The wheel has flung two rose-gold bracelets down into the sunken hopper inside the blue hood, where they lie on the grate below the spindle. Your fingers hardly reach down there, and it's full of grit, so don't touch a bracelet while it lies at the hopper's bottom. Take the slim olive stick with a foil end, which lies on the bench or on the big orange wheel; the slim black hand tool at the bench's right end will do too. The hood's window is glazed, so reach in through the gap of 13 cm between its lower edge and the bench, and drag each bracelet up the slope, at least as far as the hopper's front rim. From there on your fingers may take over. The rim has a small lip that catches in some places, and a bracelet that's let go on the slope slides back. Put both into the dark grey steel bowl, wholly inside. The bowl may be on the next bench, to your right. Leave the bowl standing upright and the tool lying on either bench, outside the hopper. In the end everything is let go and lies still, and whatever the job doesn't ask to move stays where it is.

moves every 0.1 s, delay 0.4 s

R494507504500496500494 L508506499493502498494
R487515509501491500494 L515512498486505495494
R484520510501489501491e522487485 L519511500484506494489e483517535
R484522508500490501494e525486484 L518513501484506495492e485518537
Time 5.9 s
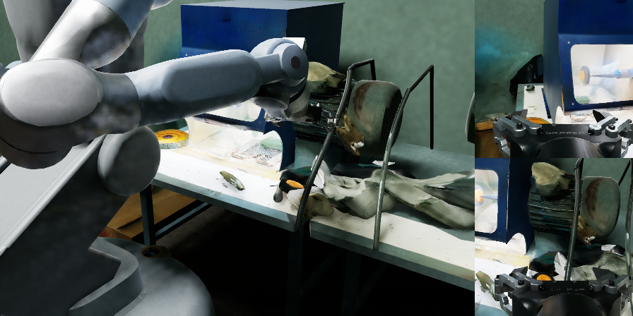C522 R542578486529559575594500465103e450537372 L435577562568528568571497430104e327524448

R484522507500490501491 L518514499485506495489
R484522508501490501494 L517514500485506494492
R485521509501490501491 L517514500484505495489
R485520510500489501493 L516515501484503496492
R486519510500489500490 L516513499484501495489
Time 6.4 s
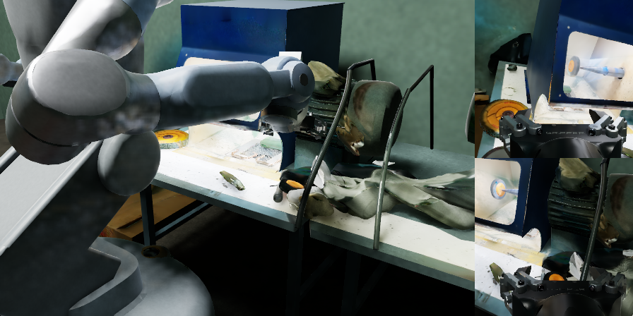C522 R536585491516557580598500480093e458534368 L443583561576537553563472428092e323531459

R486519510501490500493 L515514498484500495492
R485520510501490501491 L514514497484498496490e506516514
R485520510501489501494 L513514497484497496493e503512516
R485519510501489500491 L512513494485497497491
R486520510501490500494 L511514495486495498494
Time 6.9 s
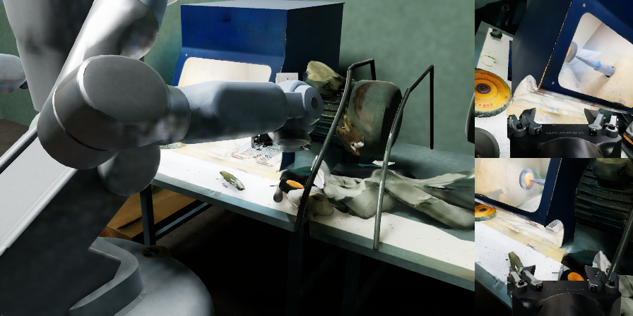C522 R527594496500556583600500499079e468535367 L451590559583542536555445437077e326542468

R485520510501490501491 L511511494485493498492e506508505
R485520510500490501493 L510512494485493498495e502506509
R486519509500490500490 L509512493486493499493
R486518510501489500494 L509512493485490500495
R486519510501489501491 L510510491484489500492e509507497
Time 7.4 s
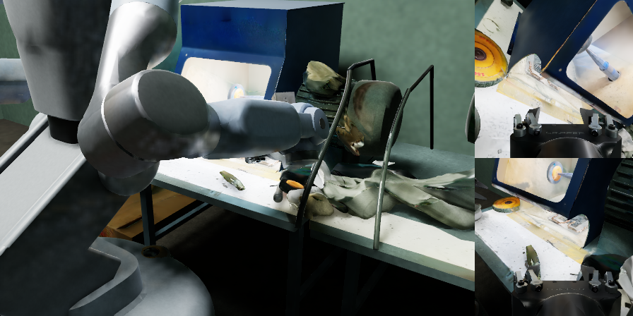C522 R519603501484554583598500519067e478539370 L457597557584546530555427460065e331549470

R487519509501490500494 L510507491486490499494e501504506
R492513506500494500500 L506504494492496499500
R494510505500495501493 L505503495493496499494
R493510505500495500494 L504506497492494500495e498502509
R494510504500495500500 L505505496492494500500e494502514
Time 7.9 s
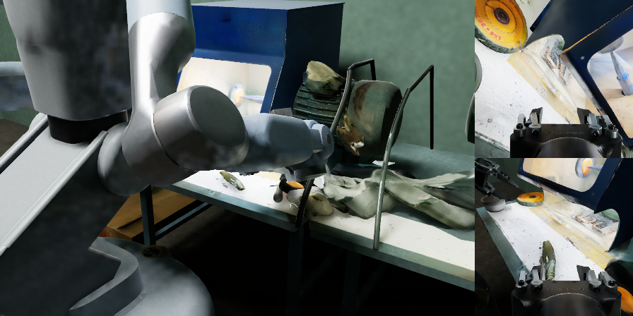C522 R511612506468552579593500537053e488544375 L461603554579554530558419492056e335552470

R494508504501496500500 L504504496495497500500
R498506503 L504501497497498500500
R498503501 L503503498496497500495
L504503497494496499495e500502506
L504504497494496500500e498502508
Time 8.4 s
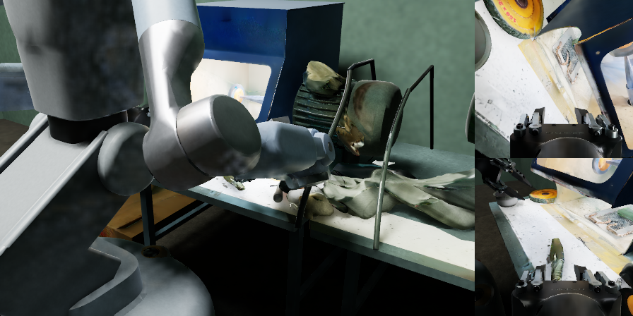C522 R507617509461552576589500546046e492547379 L463606552576557530558419508049e335554473

L503505497495497501500
L503504497494496500500
L502503498495497499500
L501502499e496500507
Le494499508
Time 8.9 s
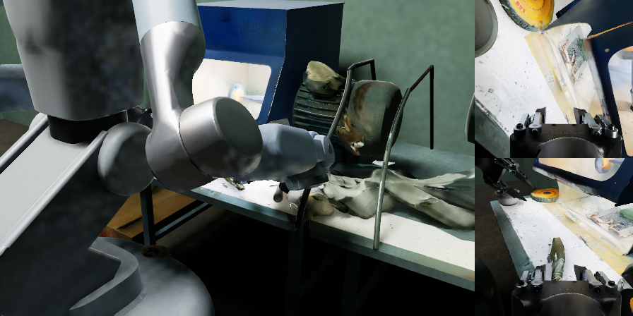C522 R507618509460551576588499547046e493548380 L465607551575560529557420519045e336555474

hold
hold
hold
hold
hold
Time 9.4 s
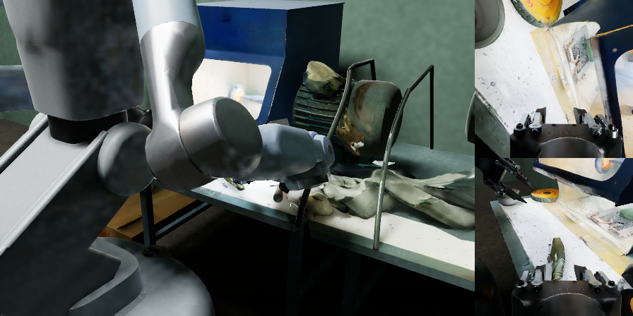C522 R507618509460551576588499547046e493549380 L465608550574561528556421524045e336555475

R497507506
R494514512
R492515514
R493514514
R494511512
R495509510
R498505505499499500460
R499501501499499500460
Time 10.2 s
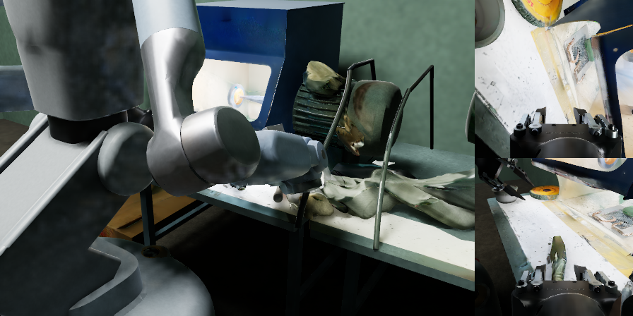C522 R504623514460551576588499547046e492552383 L466609550574561528556421525045e336555475

R500500499500500500466
R500500499500500500475
R500500499500500500475
R500500499500500500475
R496490503501500498490
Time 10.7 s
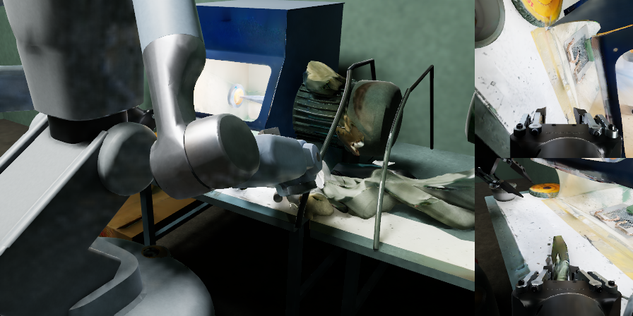C522 R503626517460552575588500547025e492555387 L465609550574561528556421525045e336555475

R491479506502500497490
R487479512506499493490
R485487515508499489490
R481493516508499487490
R479493517509499486490
R479492518510499486490
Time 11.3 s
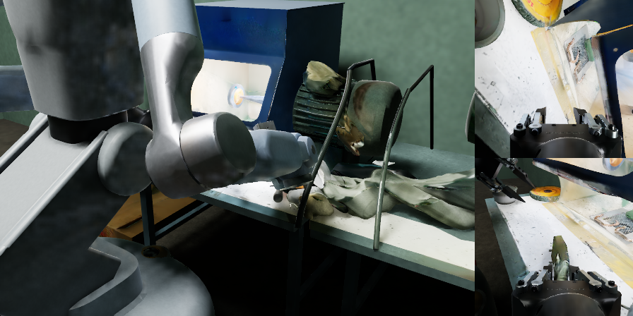C522 R501622519462552577588495547025e490554385 L465609550574561528556421525045e336555475

R478492517510499487490
R479493517510499487490
R479493517509499486490
R480493517509499486490
R479492518510499487490
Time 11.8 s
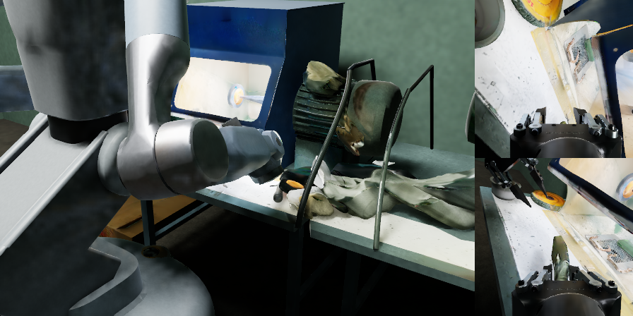C522 R493619527474547584582465545025e482554384 L465609550574561528556421525045e336555475

R481495516509499488490
R483498512506499490490
R487498509505500492490
R492498506503500496490
R493500504502500497490e504501501
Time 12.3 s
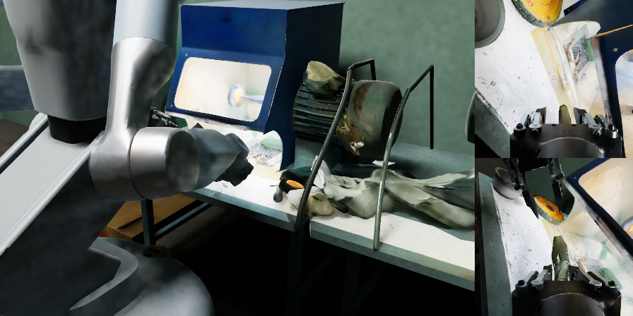C522 R484615536484537591568437538025e473556385 L465609550574561528556421525045e336555475

R495499505503500495490e506501501
R493499506503499496490
R495499505503499497490
R496498505503500497490
R495498505502500496490
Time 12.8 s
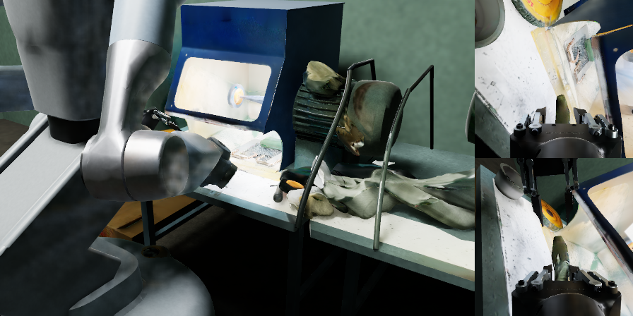C522 R479614540488532594560427533025e470557386 L465609550574561528556421525045e336555475

R495498505502500497490
R497498504502500498490e508501501
R498499503e509501500
R499500501
hold
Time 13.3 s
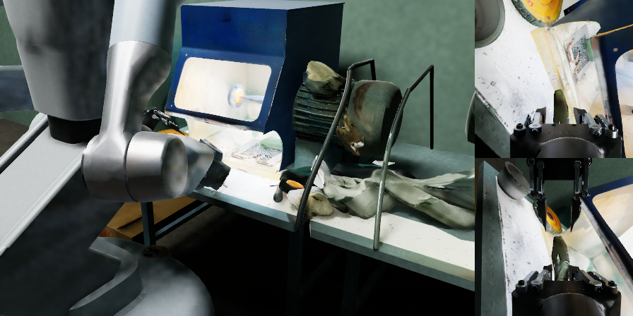C522 R477614542490529595554421530025e470558387 L466609550574561528556421525045e336555475

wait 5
L507504502
L514508504
L516510504
L513509504e506509516
L510508503e501506517
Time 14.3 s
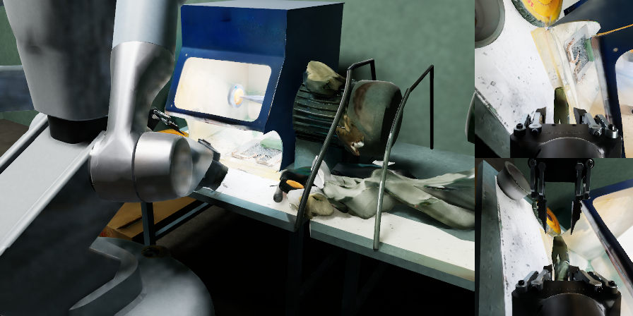C522 R476614542490528596553420529025e472558387 L466609550574561528556421525045e337556476

L508507502
L504503500
Re506500499
Re506500499 L501500500500499500460
L501499500500499500460
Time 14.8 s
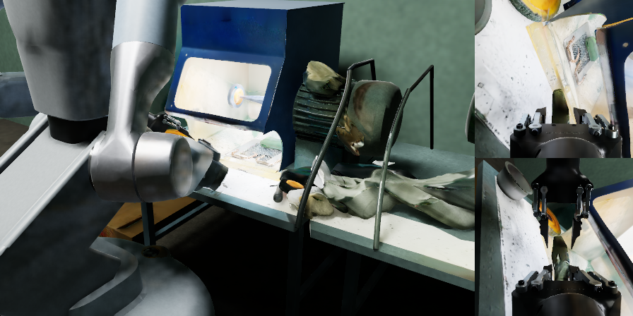C522 R476614542490528596553420529025e472558387 L472613552574561528556421525045e340560481

L501500499500500500467
L500500499500500500475
L500500499500500500475
L500500500500500500475
R500499500500500500521
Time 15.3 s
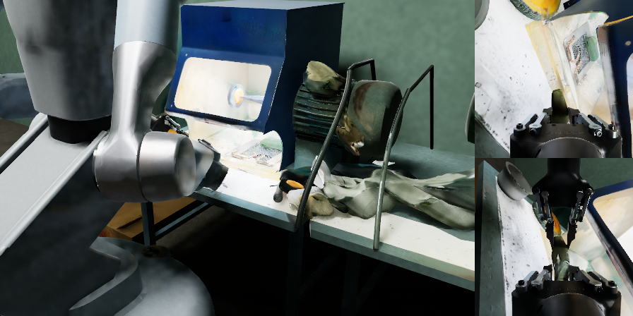C522 R476614542490528595553420529025e473558387 L473613552574561529555421525026e341561481

R500499500500500500521
R500499501500500500518
R500500500500500500505
hold
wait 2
R496493487
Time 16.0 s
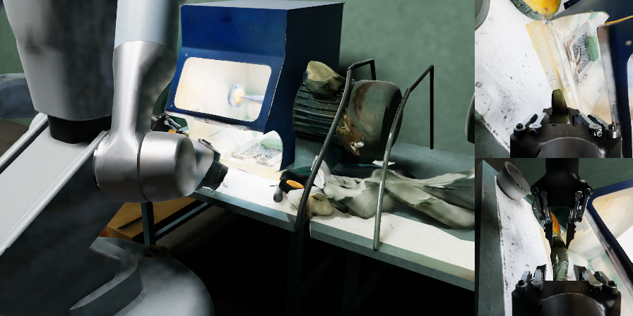C522 R476614543490528596553420529045e473557387 L473613552574561529555421525026e341561481

R492486474
R494491480 Le495499509
R501493485499503505500 L497497502507502499490e486493509
R506492483498506509500 L494493504515504498490
R508495482497508511500 L491495502517504499490
R511496486497509513500 L491496501517504499490
R514497488496510515500 L491496501517504498490
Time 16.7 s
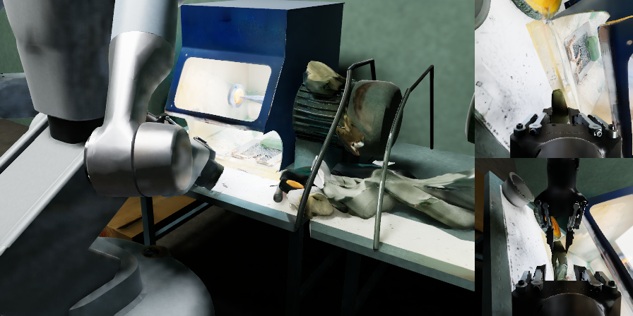C522 R474610536490528596555421528045e473552381 L473613553575560530555420523026e339560482

R515497488496511515500 L490497501517504498490
R514497488497511515500 L490498502517504498490
R514498487497510515500 L490498502517504499490
R515498487496510515500 L490499502517504499490
R515497487496510515500 L491498502517505498490
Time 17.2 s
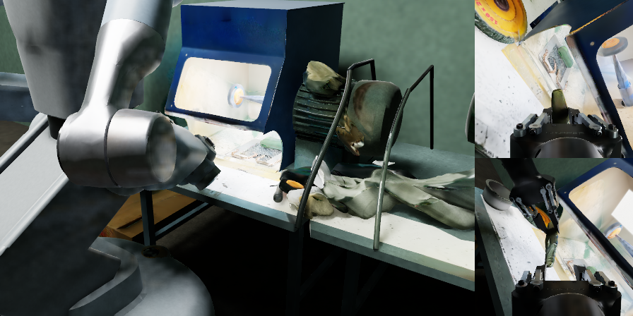C522 R480607529498532595576438522045e468546376 L470608555579545541552415492026e331554483

R514496488497511515500 L490500503517504498490
R514497488496511515500 L490500503517504499490
R514497488496510515500e495492495 L490501501517504499490
R515496488497510515500e499492494 L490500503517504498490
R514498488496510514500 L490502503517504498490
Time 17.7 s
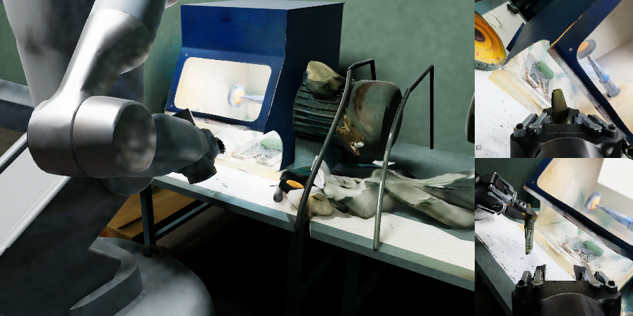C522 R488606523506539592593464509045e461542372 L466605556584527547547421461026e326550486

R513498489496509513500 L490501504518504498490e503504503
R513497492496508512500 L490501504518504498490e504505501
R513498492495508511500e502499499 L489500505518504498490
R511498495495507509500e506501499 L493501504510502499490
R511498496494505507500 L497502503
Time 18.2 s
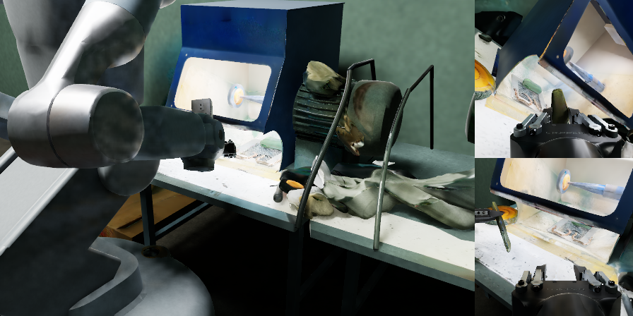C522 R495605517511548587599491492045e458538371 L462603557589509546540437434026e326550488

R512499499492505507500 L499499502e503502491
R513500502490504507500 L499499501e504502489
R511501508487501504492e529527516 L498500501
R510502511486499501492e635501504
R506502515487496499489e685477518
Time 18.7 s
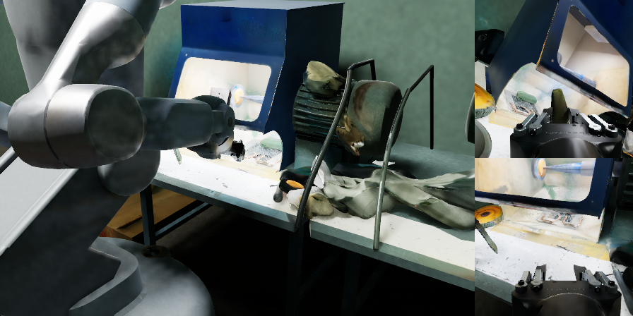C522 R500606513511560579598508480045e461539372 L459603558591499542536449422026e327552489

R503511507483494497494e669471538
R506514502482493495500e631473551 Le504502490
R509509499488495495500e575480538 Le505502489
R508503505494497496495
R501503506495498499495
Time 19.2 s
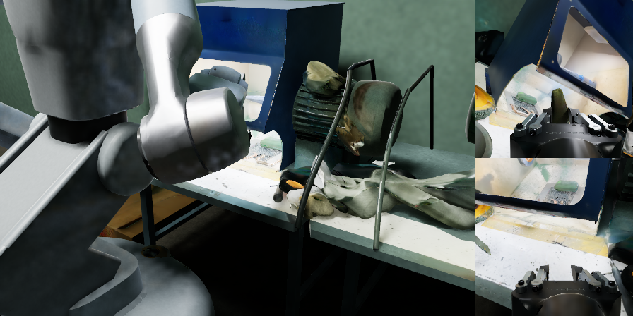C522 R503607518507575566596511476035e495544378 L459603558590499543536449422026e328552487

R504502507495498499500e531491529
R504503506494497498500e531488530
R505503506495497497500
R504503506495498498500 Le504501492
R503502504496499499500e519490521 Le504501492
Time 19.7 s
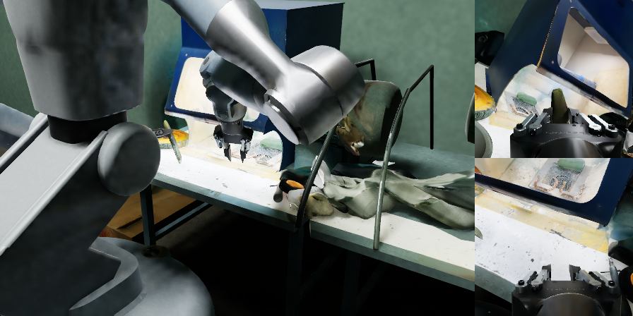C522 R504611519507585552598504481029e530537395 L459603558590498543536449422026e329553484

R504500504e512492511
R504500501
hold
hold
hold
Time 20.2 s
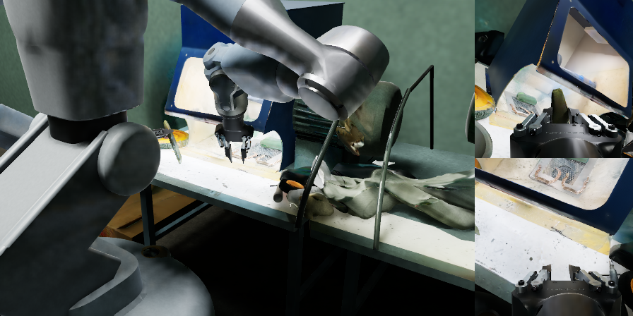C522 R504612521507589545599500485028e541533407 L459603558590499543536449422026e330553483

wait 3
L510502508
L520504517499499500490
L526503522498498499490
L526504521498499498490
L526502518501498500490
L526498516504497502490
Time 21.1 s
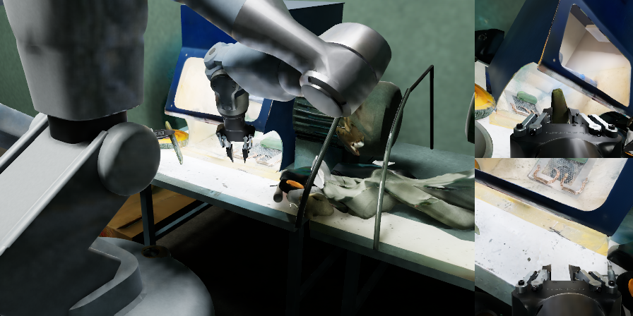C522 R505612521507589544599500485028e542532408 L461604560590499543536449422026e332555483

L522494508507498502490
L516494503509500503490
L514495501509500504490
L514494502509500504490
L512492501510501504490
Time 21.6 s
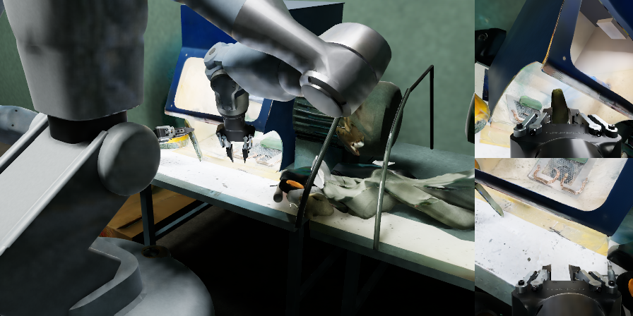C522 R505612521507589544599500485028e542532408 L473605569589499546540451422026e342563487

L509492500511501503490e499501511
L510492501511501503490e501502512
L513495501511501505490
L513495502512501505490
L513495502512501504490
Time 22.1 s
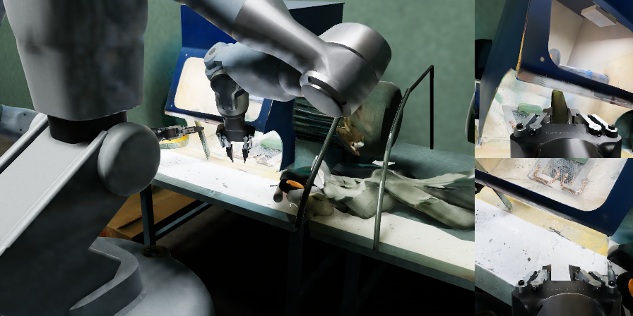C522 R505612521507589544599500485028e542532408 L480603569589499545542469415026e345565489

L514496506511499503490
L515497509509498503490
L519499518504495502490
L521503527500493502490
L515502518499495501490e512506515
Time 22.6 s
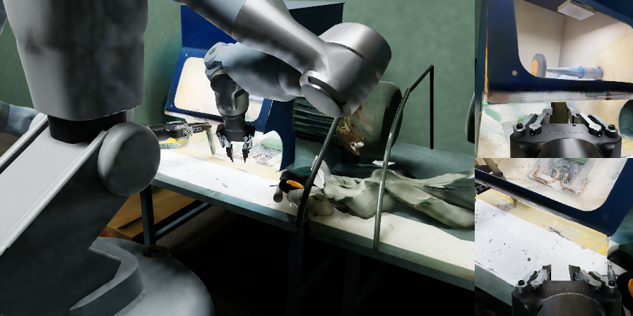C522 R505612521507589544599500485028e542532408 L485602570590498543543492410026e348567493

L513507517497495503490e509504518
L517515520495495505490
L517509519496495504490
L513511519495494502490
L510515519494494501490e514504514
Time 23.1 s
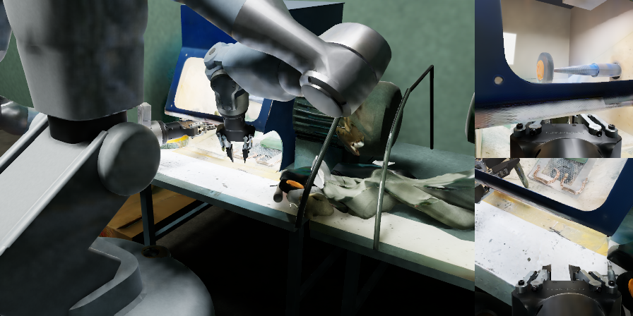C522 R505612521507589544599500485028e542532408 L493603579586501551551497414026e356571497

L506512516495495500490e508502518
L498504501500500500490
L492500491501503500490
L490500489501503500490
L492500490
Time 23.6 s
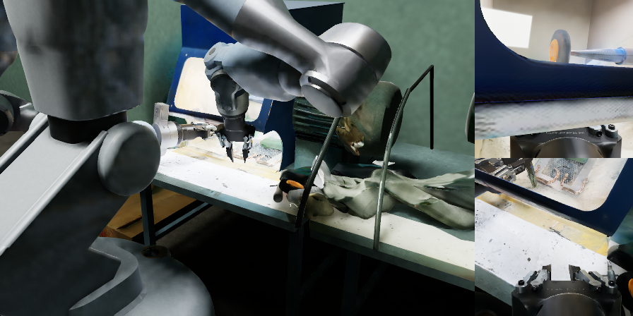C522 R505612521507589544599500485028e542532408 L500610589580510559559492420026e363573501

L494501492500501499490e488495509
L495500494e489496512
L499500497
L501500499
L504498503
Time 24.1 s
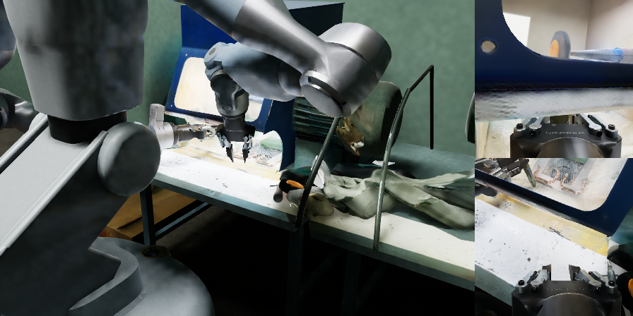C522 R505612521507589544599500485028e542532408 L496610586582509557558492419026e360572503

L506495506499499501490
L505495505
L503494502
L501497501
L501497501
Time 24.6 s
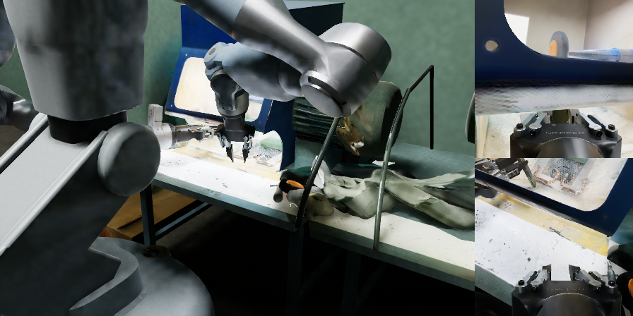C522 R505612521507589544599500485028e542532408 L496610586582509556557492418026e358571506

L501497501
L501498501
L500499500
hold
hold
hold
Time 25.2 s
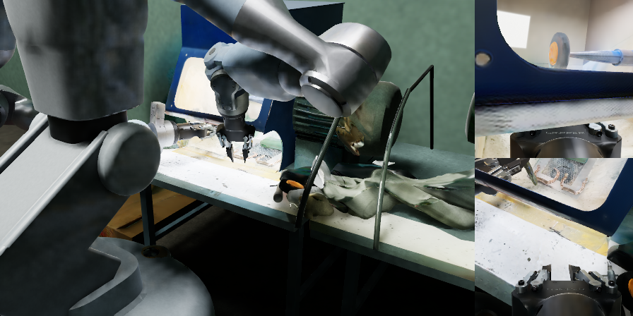C522 R505612521507589544599500485028e542532408 L497609587582510557558492419026e359572507

hold
L513500493501499502490
L527499487501499504490
L524498488
L516498493501501502490
L515501494502501503490e507501513
L521501489503504500490e509501519
L521503490504507499490
L522506491504507500490
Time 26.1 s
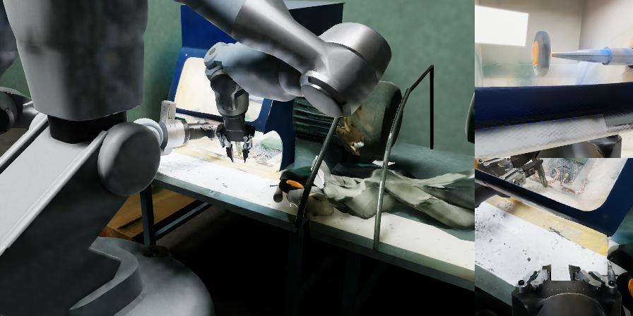C522 R505612521507589544599500485028e542532408 L505608583581512558559495419026e364573506

L524505491505505501490
L529505491507503503490
L529507493509502504490e524501516
L516506497510502505490e513498520
L504504500512502506490
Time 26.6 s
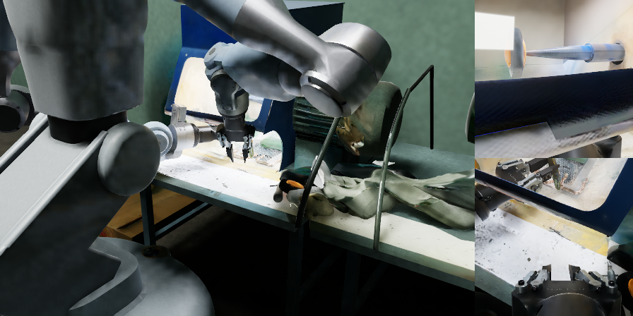C522 R505612521507589544599500485028e542532408 L515609578585509552552500415026e369574512

L501505502511502507490
L506505500510502506490
L507503500511502505490
L507505498510502505490e506496517
L507506497510503506490e506496519
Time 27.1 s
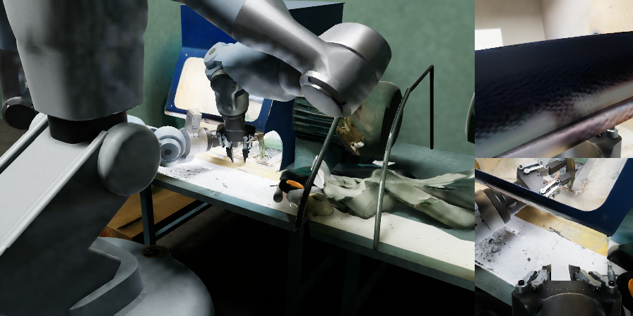C522 R505612521507589544599500485028e542532408 L524611576586507550548518414026e376574519

L507506497511504506490
L505507499509502505490
L504508499507502505490
L503507499503501505490
L501507500501500504490
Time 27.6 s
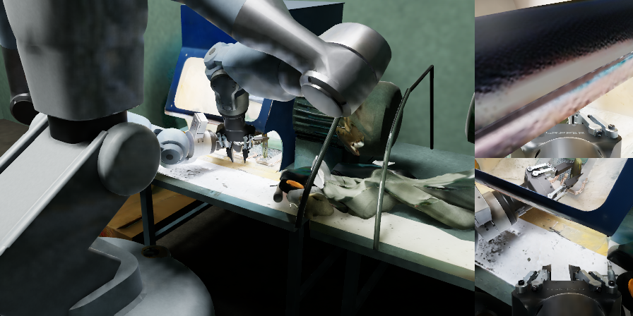C522 R505612521507589544599500485028e542532408 L528612575588506548542538418026e379573524

L501505499500501503490e501497510
L502505499e501496512
L500502503499500500490
L499503503496498500490
L496502502495498499490
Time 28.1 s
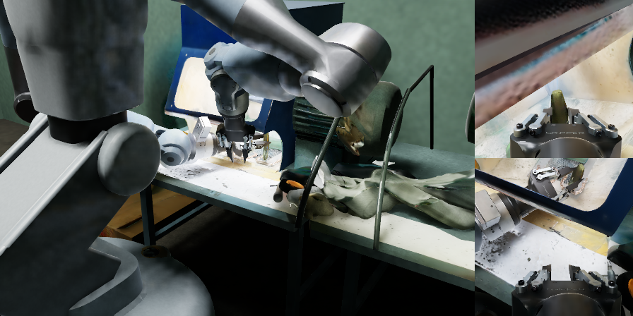C522 R505612521507589544599500485028e542532408 L529615574588510547537547420026e380573527

L495499500496498498490
L492498502493497495490
L489498506490496493490
L489498507491497494490e493499501
L490499506492497495490e493498504
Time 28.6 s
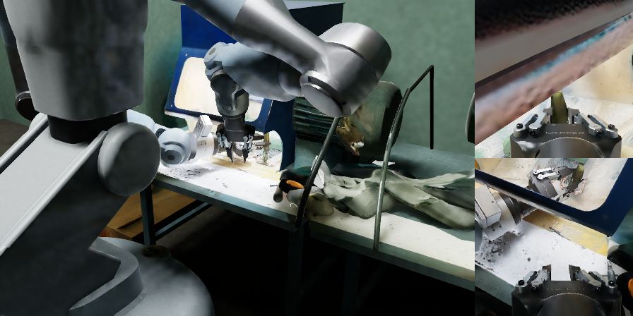C522 R505612521507589544599500485028e542532408 L529616575587512548539542418026e380572528

L491499505493497495490
L492500504492497495490
L490500505492497496490
L490499505492498496490
L491499505493498496490
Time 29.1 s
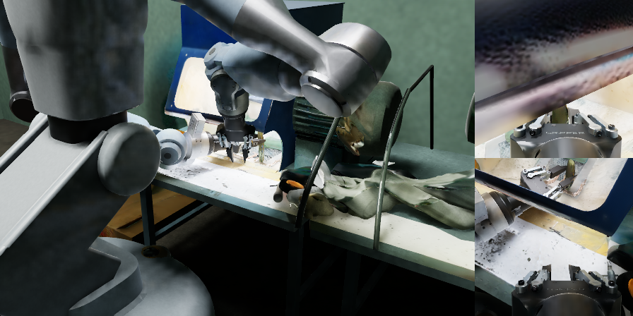C522 R505612521507589544599500485028e542532408 L524615577585510551548525416026e377572527

L492499505494498497490
L492499503494499498490e492498504
L490498502494499498490e490497505
L492496500
L494495498500501499490
